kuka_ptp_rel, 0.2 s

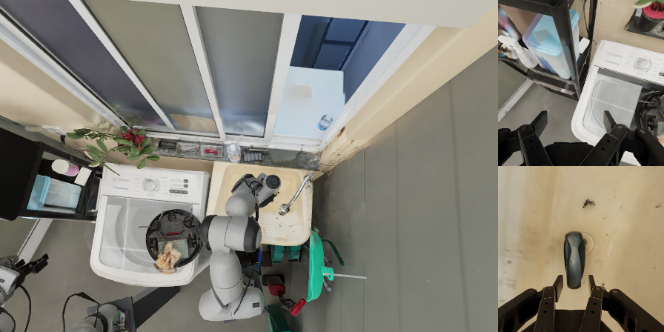R joints -8 42 -20 -123 39 160 -144, 443 -630 -79, 0 -2 -100, 99 -14 1, 44. L joints 4 -63 6 -162 2 126 7, 350 384 385, 46 0 -89, -1 -100 -1, 88. Camera 261 -467 1496, 22 -5 -97, -23 -97 0

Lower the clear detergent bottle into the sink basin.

R: PTP_REL {A1 0.77, A2 -8.87, A3 -2.20, A4 -2.34, A5 -4.32, A6 -5.26, A7 6.65}
R: GRIP(51.4)
L: GRIP(88.4)
